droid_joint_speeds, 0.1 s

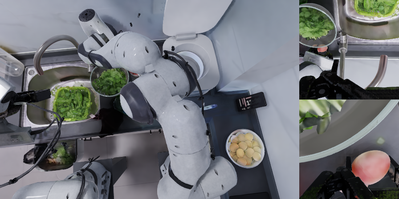R joints 14 49 16 -83 -18 130 61, 651 96 37, 2 -1 -100, 45 89 0, 52. L joints -2 -64 13 -161 9 125 0, 343 276 386, 45 -2 -89, -1 100 -3, 88. Camera 150 -88 913, 24 -3 -97, -11 -99 0

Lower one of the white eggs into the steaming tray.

[-0.01, -0.24, 0.03, -0.03, 0.08, -0.20, -0.04, 0.44, 0.00, 0.00, 0.00, 0.00, 0.00, 0.00, 0.00, 0.00]
